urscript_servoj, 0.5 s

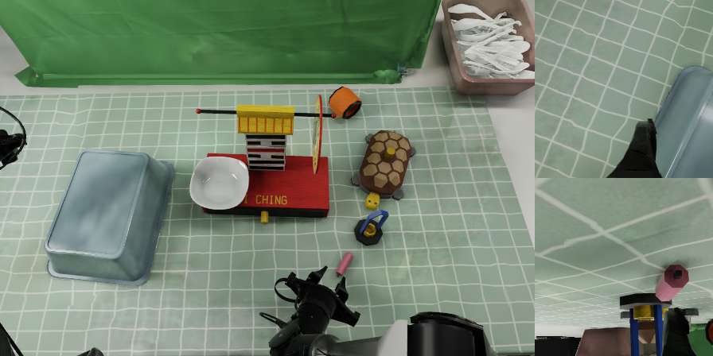R joints 80 102 -38 -51 65 -30, 186 -142 48, 66 -39 -64, 51 86 1, 34. L joints 26 82 -80 -1 58 -1, 345 457 263, 52 24 -82, 41 -91 -1, 49. Camera 6 -30 848, 45 2 -89, 2 -100 -2
servoj([1.3988, 1.7875, -0.6556, -0.8964, 1.1424, -0.5212]) # right
rq_move(167) # right
servoj([0.4496, 1.4267, -1.4017, -0.0210, 1.0130, -0.0174]) # left
rq_move(130) # left

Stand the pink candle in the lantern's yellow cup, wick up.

servoj([1.3988, 1.7890, -0.6443, -0.8842, 1.1405, -0.5167]) # right
rq_move(165) # right
rq_move(128) # left
